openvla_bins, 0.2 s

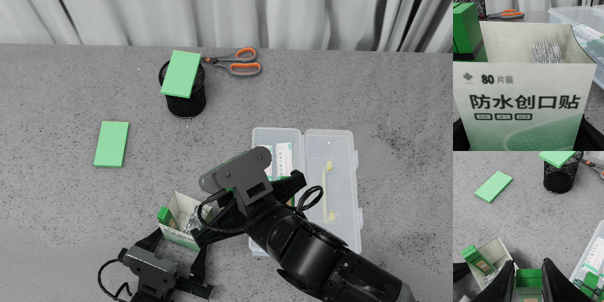R 2 55 699, -41 -28 87, 85 -47 25, 19. L -77 156 849, 38 -72 59, 92 34 -18, 76. Camera 859, -2 -45 -89

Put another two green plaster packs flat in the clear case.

140 131 129 127 141 150 35 128 128 128 128 128 128 189
